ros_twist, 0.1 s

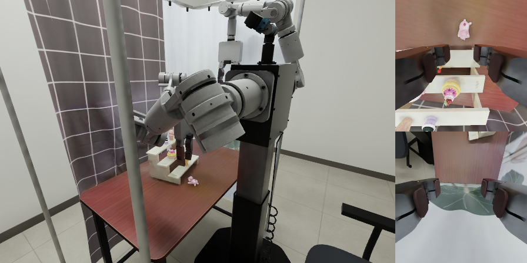R 373 -411 491, 0 4 -100, 100 -1 0, 101. L 371 64 124, 0 0 -100, -18 98 0, 65. Camera -249 797 651, 55 -76 -34, -81 -59 0

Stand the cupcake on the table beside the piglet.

right_twist: {linear: {x: 0.000, y: 0.000, z: 0.000}, angular: {x: 0.00, y: 0.00, z: 0.00}}
right_gripper: {position: 0.101}
left_twist: {linear: {x: 0.198, y: -0.018, z: 0.128}, angular: {x: 0.02, y: 0.04, z: 0.15}}
left_gripper: {position: 0.065}
